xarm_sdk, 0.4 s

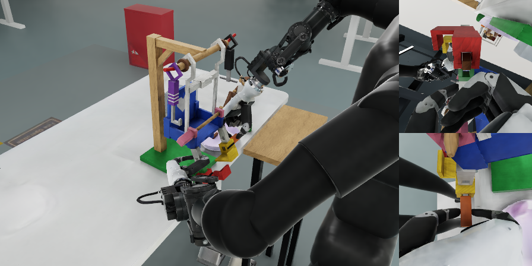R 395 -80 80, -31 52 -80, 93 -3 -38, 15, tips -4 112 202, -6 151 206, -16 119 142, -33 121 143, -50 129 144. L 412 85 107, 4 -99 15, 92 -2 -40, 20, tips 40 112 198, 44 156 201, 41 120 137, 59 123 134, 77 131 132. Camera -9 727 686, 46 -70 -55, -83 -55 1
right.set_servo_cartesian([395.3, -80.4, 79.7, -154.6, -28.3, 75.2])
right.set_gripper_position(133)
right.move_thumb(-3.5, 111.9, 201.7)
right.move_index(-6.1, 151.1, 206.4)
right.move_middle(-15.6, 118.9, 142.4)
right.move_ring(-32.6, 121.5, 142.7)
right.move_little(-50.4, 129.2, 144.1)
left.set_servo_cartesian([411.9, 84.7, 107.2, -69.2, 65.0, -158.4])
left.set_gripper_position(173)
left.move_thumb(40.5, 111.5, 197.9)
left.move_index(43.9, 155.5, 201.3)
left.move_middle(41.4, 120.1, 136.5)
left.move_ring(58.5, 123.5, 134.1)
left.move_little(76.6, 131.0, 132.0)

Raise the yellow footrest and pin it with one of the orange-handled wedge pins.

right.set_servo_cartesian([396.1, -77.1, 79.8, -154.6, -28.1, 75.4])
right.set_gripper_position(0)
right.move_thumb(-3.5, 111.7, 201.7)
right.move_index(-6.2, 150.6, 206.2)
right.move_ring(-32.6, 121.5, 142.6)
left.set_servo_cartesian([412.2, 85.0, 107.3, -69.1, 65.0, -158.3])
left.set_gripper_position(0)
left.move_thumb(40.4, 110.7, 198.2)
left.move_index(43.9, 155.4, 201.3)
